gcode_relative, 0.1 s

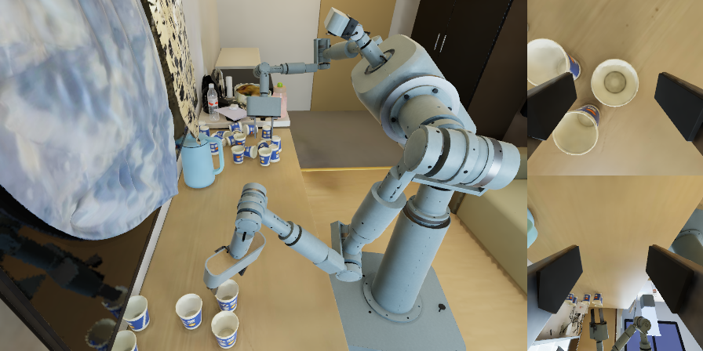R 441 -338 207, -5 49 -87, -98 -21 -5, 66. L 436 385 130, 27 -22 -94, -64 -77 0, 83. Camera 265 859 813, 12 -82 -57, -99 -14 0

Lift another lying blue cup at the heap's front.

T1 G91 G1 X-1.3 Y-28.4 Z-22.7 A-5.9 B-2.8 C4.2 S66.2
T2 G91 G1 X0.0 Y0.0 Z0.0 A0.0 B0.0 C0.0 S83.2
